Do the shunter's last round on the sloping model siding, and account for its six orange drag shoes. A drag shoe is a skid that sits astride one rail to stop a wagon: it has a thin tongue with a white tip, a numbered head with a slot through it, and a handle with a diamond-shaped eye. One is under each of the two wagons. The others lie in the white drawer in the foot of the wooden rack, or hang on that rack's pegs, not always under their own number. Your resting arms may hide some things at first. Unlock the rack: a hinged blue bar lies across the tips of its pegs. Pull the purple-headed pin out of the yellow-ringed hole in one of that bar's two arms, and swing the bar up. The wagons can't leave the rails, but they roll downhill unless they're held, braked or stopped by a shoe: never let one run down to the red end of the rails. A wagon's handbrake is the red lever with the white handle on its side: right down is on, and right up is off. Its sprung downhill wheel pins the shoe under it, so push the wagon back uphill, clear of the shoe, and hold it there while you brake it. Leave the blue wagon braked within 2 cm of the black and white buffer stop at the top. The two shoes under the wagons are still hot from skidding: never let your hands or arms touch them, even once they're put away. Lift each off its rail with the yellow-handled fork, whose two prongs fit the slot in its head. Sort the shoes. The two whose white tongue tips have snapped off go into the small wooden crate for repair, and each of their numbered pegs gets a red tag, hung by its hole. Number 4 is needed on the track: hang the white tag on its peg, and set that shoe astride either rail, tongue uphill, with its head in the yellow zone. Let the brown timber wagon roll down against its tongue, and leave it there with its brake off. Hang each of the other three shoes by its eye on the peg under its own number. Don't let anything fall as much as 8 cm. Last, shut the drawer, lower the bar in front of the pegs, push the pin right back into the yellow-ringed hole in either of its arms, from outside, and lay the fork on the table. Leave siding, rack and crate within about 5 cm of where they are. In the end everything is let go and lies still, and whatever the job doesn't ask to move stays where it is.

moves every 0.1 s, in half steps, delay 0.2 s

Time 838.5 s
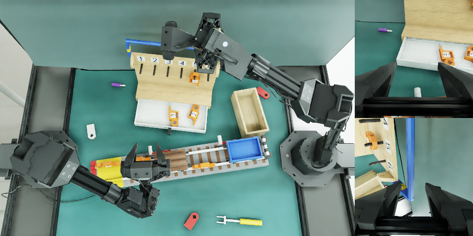C571 R523676366512588547510452587034 L486723310500529596600493502055

L547490549502506499500
L553490552503508498500
L559490560503508498500
L547490549503504498500
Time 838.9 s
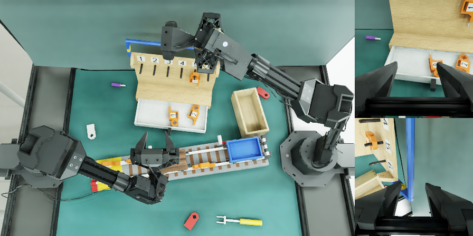C571 R523676366512588547510452587034 L494722320503528596600494499055

L547490549503506498495
L553488552503508498495
L561488561503508498500
L546486551502506496500
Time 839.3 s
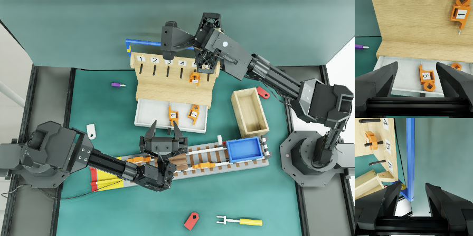C571 R523676366512588547510452587034 L502722330506526596600495496052

L548484550502506496500
L557482550503508498500
L563480560505508497500
L549480549505506497500
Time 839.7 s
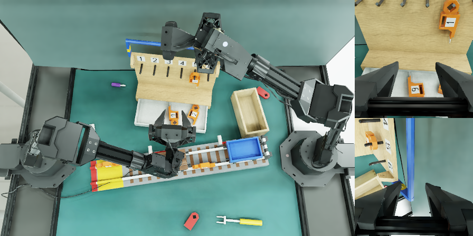C571 R523676366512588547510452587034 L509722338508525596600495493052

L548478548503504498500
L552474545503506498500
L552474545504506495500
L544474541504506495500
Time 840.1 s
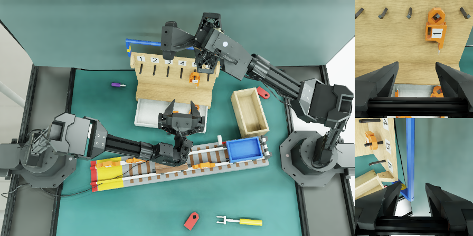C571 R523676366512588547510452587034 L518721348510524597599497490052

L533476527502504496500
L524480523
L518482524501502494500
L515484524502502496500
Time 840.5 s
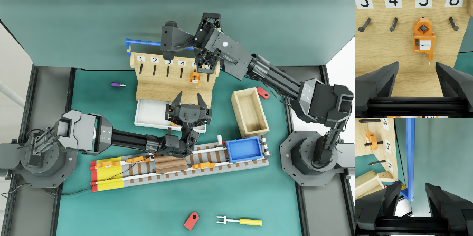C571 R523676366512588547510452587034 L521721352511524596599497489052

L512482523
L514482519
L514480519503502493500
L513480518501502494500
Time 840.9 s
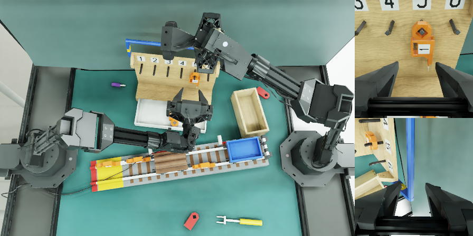C571 R523676366512588547510452587034 L522722356511524597599497489052

L515480517501502494500
L512480511501502494500
L511480507502502496500
L509480504
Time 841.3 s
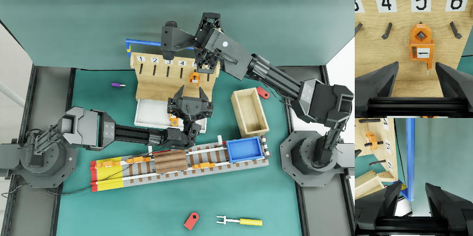C571 R523676366512588547510452587034 L523722358511524596599497489052

L510478501
L511476503503502493500
L511476503504502495500
L507482500
L503486501
